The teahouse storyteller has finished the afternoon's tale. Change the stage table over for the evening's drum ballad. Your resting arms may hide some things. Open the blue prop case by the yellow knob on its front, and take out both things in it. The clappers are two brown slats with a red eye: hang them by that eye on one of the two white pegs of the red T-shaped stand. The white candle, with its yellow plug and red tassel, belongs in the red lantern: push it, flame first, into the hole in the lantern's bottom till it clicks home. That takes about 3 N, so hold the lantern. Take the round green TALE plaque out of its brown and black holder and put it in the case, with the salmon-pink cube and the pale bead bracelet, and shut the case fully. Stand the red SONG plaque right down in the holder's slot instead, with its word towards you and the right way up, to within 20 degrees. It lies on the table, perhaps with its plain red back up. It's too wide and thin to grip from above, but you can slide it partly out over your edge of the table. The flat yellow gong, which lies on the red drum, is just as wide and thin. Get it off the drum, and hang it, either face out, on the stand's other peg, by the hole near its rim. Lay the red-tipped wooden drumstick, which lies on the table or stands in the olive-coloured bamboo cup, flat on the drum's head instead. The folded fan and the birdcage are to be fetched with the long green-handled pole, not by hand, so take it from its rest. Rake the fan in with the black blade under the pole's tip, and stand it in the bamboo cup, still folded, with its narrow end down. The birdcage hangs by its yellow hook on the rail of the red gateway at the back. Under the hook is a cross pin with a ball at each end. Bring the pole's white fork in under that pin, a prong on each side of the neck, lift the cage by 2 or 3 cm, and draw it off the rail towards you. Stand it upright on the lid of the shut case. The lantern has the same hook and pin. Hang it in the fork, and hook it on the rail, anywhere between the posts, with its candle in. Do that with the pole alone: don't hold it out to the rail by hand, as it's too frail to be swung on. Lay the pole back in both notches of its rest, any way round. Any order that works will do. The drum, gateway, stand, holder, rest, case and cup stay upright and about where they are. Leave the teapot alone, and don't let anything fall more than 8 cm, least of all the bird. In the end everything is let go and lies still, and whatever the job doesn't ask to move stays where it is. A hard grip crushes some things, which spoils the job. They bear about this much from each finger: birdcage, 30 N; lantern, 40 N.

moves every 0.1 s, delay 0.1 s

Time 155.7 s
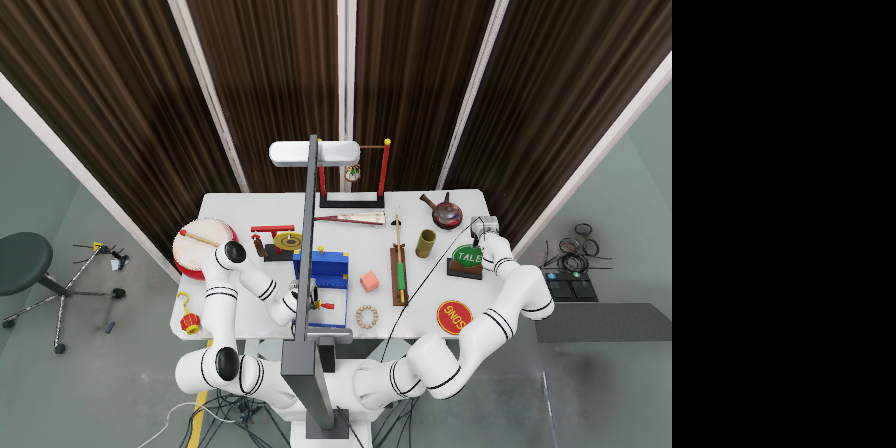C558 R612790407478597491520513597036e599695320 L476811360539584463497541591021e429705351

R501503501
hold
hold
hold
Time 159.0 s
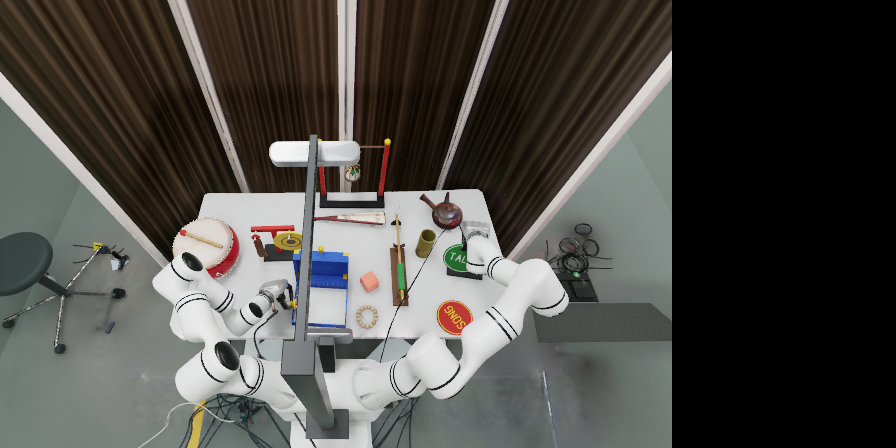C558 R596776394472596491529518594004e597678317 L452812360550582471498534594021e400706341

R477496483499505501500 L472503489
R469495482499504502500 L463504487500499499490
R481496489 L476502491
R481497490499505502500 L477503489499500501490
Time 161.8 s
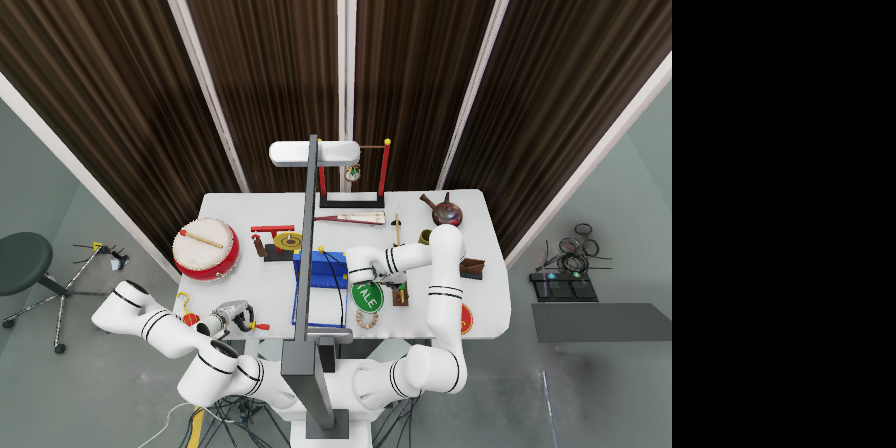C558 R521780364442582503570547554004e555688347 L421815343548580464501540591021e379699322

R470505492498509504500
R463507489497508505500
R477505492497505502500
R477506495497505502500
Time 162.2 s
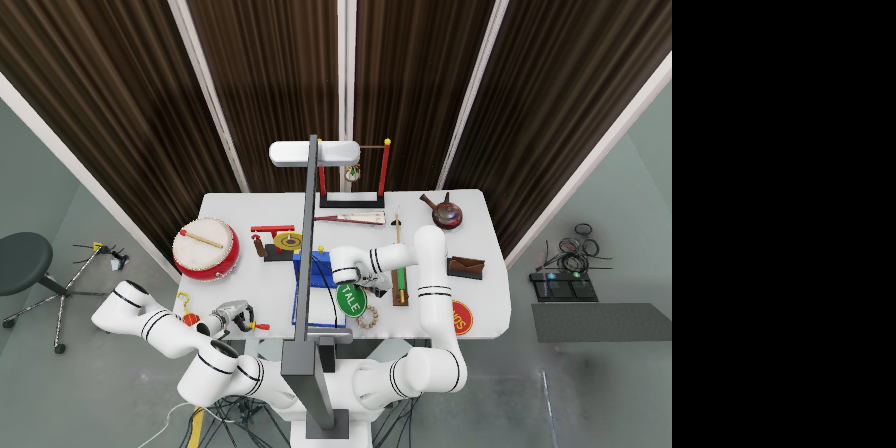C558 R509782361439579508573552545004e547692348 L421815343548580464501540591021e379699322

R471508497498507503500
R464510494498507504500
R478507495498504502500
R479510501498503502500
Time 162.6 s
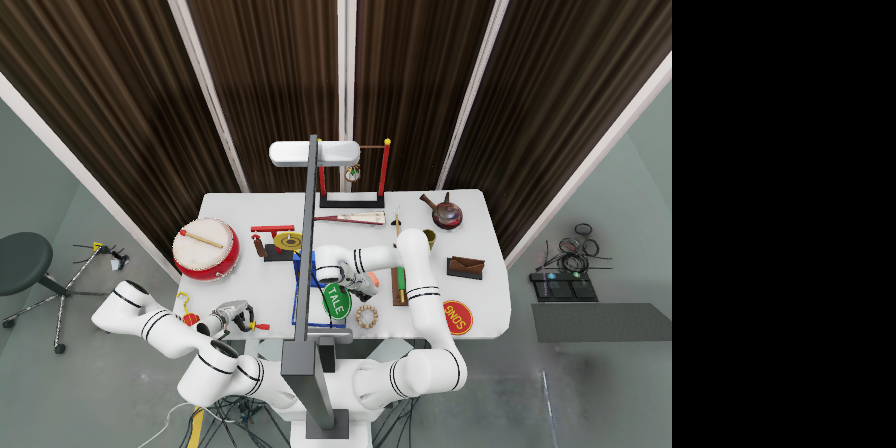C558 R498785360437577512575556536004e538696348 L421815343548580464501540591021e379699322

R474514507499505503500
R467517506498505503500
R479511503498503502500
R481513505499504502500
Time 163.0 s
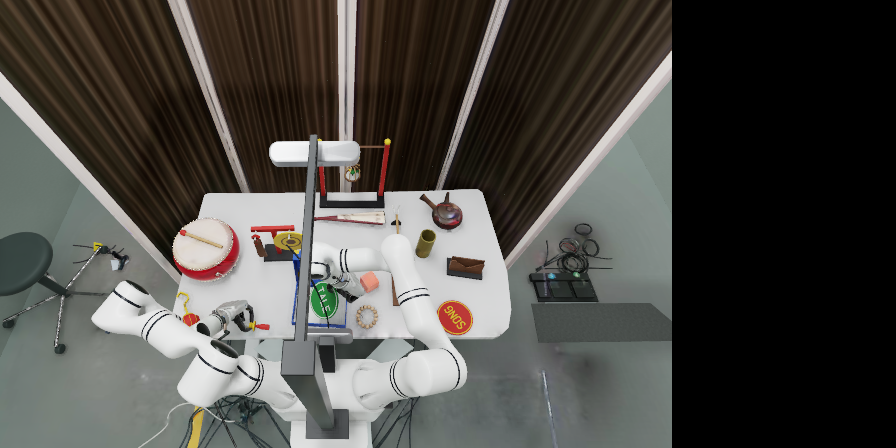C558 R488791363435575514575559530004e530701347 L421815343548580464501540591021e379699322

R478519510499506502500
R473523510498506503500
R484514505499503502500
R491514500
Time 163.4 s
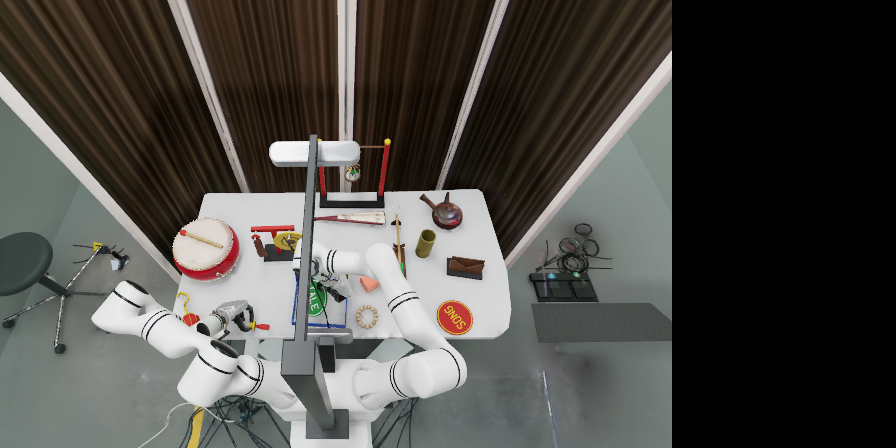C558 R481798367434573518575562524004e523707344 L421815343548580464501540591021e379699322

R493519500
R493523498
R494524497
R501520499
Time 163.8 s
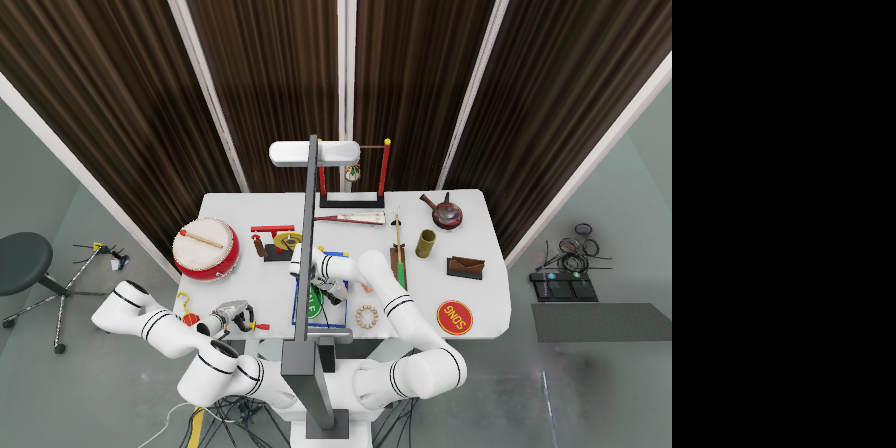C558 R478806367434573518575562524004e520712342 L421815343548580464501540591021e379699322

R507516501
R511515504
R511516503
R510517502
